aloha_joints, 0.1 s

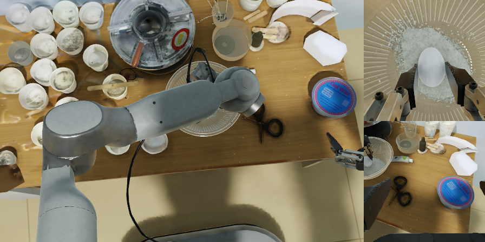R joints -116 76 74 133 19 -29 -41, 296 -342 270, 77 20 -60, 27 -96 2, 100. L joints 2 -88 70 -69 -146 -31 -76, 447 -50 39, 17 17 -97, 69 -72 -1, 32. Camera 149 41 1237, 20 -3 -98, -13 -99 0
[0.040, -1.541, 1.224, -1.196, -2.555, -0.542, -1.319, 0.32, -2.020, 1.333, 1.298, 2.326, 0.329, -0.514, -0.719, 1.00]

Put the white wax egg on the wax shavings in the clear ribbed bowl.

[0.044, -1.543, 1.226, -1.191, -2.552, -0.539, -1.315, 0.20, -2.020, 1.333, 1.298, 2.326, 0.329, -0.514, -0.719, 1.00]
